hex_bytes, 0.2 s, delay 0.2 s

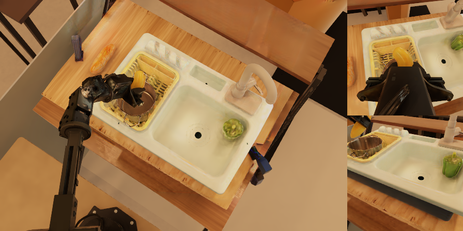R -87 695 285, 53 73 43, 68 -7 -73, 26. Camera 854, 0 95 30, 100 0 0

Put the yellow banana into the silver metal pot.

7627D88BC81C81F7F8FFF
